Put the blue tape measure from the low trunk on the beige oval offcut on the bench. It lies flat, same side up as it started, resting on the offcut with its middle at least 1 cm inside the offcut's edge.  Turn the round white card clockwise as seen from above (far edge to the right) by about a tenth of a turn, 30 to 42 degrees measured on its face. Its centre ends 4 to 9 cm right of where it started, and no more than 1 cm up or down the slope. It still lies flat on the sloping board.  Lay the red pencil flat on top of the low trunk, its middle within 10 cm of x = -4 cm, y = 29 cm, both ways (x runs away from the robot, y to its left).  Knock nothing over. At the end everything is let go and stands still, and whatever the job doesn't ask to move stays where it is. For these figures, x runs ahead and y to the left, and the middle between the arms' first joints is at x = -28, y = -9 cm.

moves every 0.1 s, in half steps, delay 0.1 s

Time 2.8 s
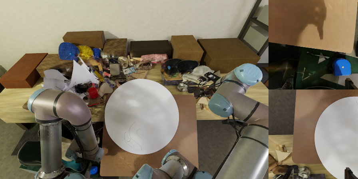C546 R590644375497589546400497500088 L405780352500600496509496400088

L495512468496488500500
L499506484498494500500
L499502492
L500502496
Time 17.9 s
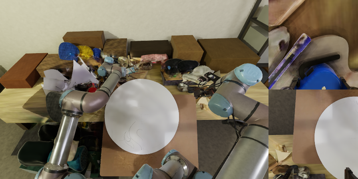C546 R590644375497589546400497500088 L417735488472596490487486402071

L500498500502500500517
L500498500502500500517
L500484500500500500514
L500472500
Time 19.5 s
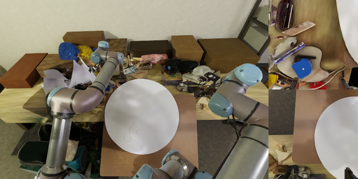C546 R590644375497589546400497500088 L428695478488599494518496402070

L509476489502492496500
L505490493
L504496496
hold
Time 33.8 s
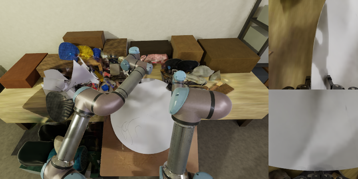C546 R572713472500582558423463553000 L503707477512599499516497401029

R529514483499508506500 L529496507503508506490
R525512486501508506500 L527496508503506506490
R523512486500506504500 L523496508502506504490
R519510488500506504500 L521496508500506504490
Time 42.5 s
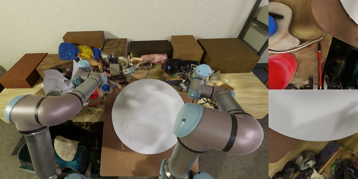C546 R590682445500582558432458560087 L399713443493600498527500404021

L474510478
L487504489
L493500495
L496498498
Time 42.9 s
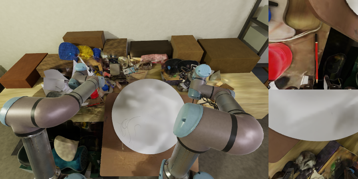C546 R590682445500582558432458560087 L395716439492600498528500404021

hold
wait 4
L509530507
L521594514
L536658515
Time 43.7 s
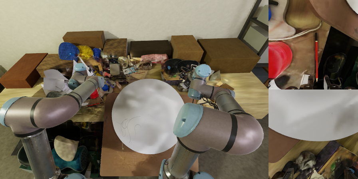C546 R590682445500582558432458560087 L394716440492600499528501404021

L539678510
L531644505
L520598500
L512556497
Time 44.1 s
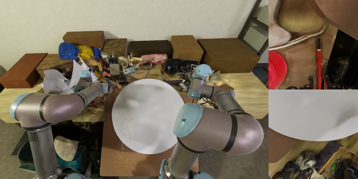C546 R590682445500582558432458560087 L398733442492600499528501404021

L506530497
L504514498
L502504498
L500496498
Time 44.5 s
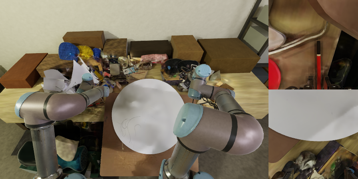C546 R590682445500582558432458560087 L399740441492600499528501404021

L498492500
L498490500
L498490500
L498490502
L498490502
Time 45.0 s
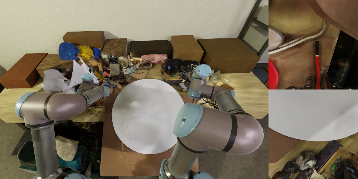C546 R590682445500582558432458560087 L400740441492600498528500404021

L498494502
hold
hold
hold
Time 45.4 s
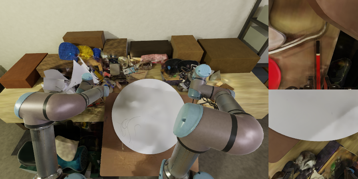C546 R590682445500582558432458560087 L399738441492600498528501404021

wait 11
L500502500
L500504500
L500506500
L500506500
L500508500
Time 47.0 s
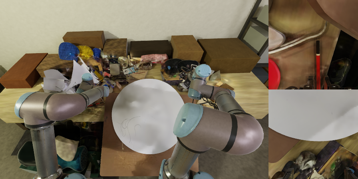C546 R590682445500582558432458560087 L399739441492600498528501404021

L502508500
L502508500
L502508500
L500508500
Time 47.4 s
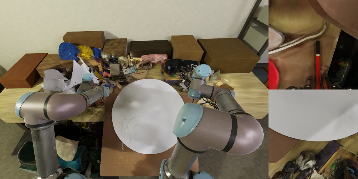C546 R590682445500582558432458560087 L399740441492600498528501404021

L500508500
L500508500
L500508500
L500506500
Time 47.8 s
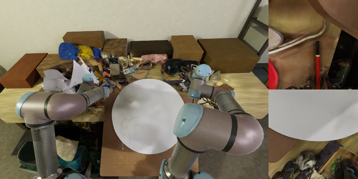C546 R590682445500582558432458560087 L399741441492600498528501404021

L500506500
L500506500
L500500500
hold
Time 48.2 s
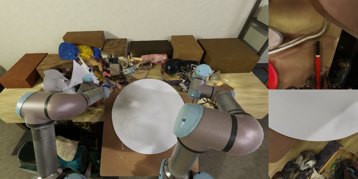C546 R590682445500582558432458560087 L399742441492600499528501404021

L500498498
L500496498
L500494498
L500492498
L500490500
L500490500
L500490502
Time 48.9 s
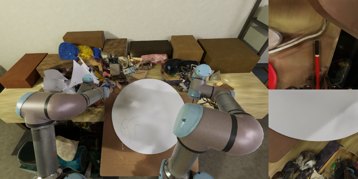C546 R590682445500582558432458560087 L399742440492600498528500404021

L500492502
L500496504
L500500504
L500504504
L500504504
L500504504
L500504502
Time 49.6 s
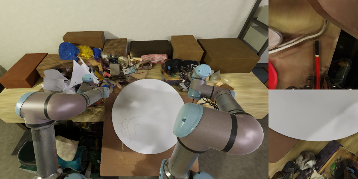C546 R590682445500582558432458560087 L399741441492600498528501404021

hold
hold
hold
L500500502500500502481
L500500502500500502481
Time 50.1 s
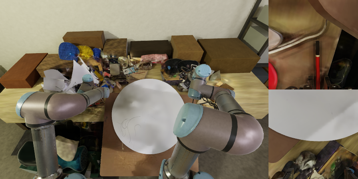C546 R590682445500582558432458560087 L399742441492600498528501404021

L500500502500500502480
hold
L500488498500500500493
L500480498500500500495
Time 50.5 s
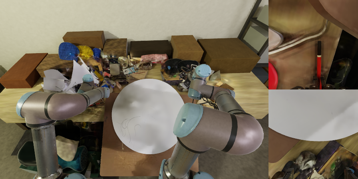C546 R590682445500582558432458560087 L399742441491600499528501404006

L490454459498494498495
L481426421498488498495
L471408384498482496495
L463396359496476496495
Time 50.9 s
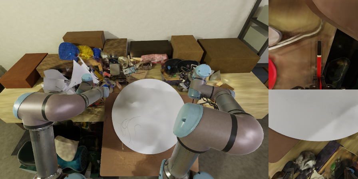C546 R590682445500582558432458560087 L399739439492600498529501404006

L471418384498480496495
L469416378496480496495
L468414372496480496495
L465404359496478496495
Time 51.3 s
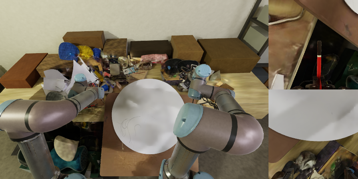C546 R590682445500582558432458560087 L395726422493600496538499407006

L471422386498482496495
L469418380498480496495
L468414374496478496495
L465404361496476496495
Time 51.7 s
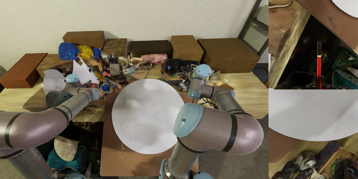C546 R590682445500582558432458560087 L391716408495600494545497411006

L471422386496480496495
L480446419498486498495
L489470451498492498495
L496484474
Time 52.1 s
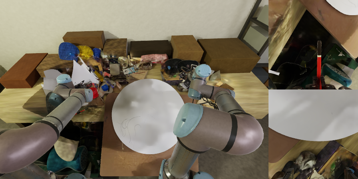C546 R590682445500582558432458560087 L387707394497600492552495415006

L497492486
L499496492
L500498496
hold
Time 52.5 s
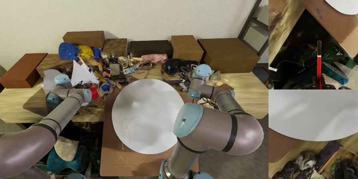C546 R590682445500582558432458560087 L387705392497600492554494416006

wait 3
L500506504
L503522508500498500495
L507546515500496500495
L512578525500492498495
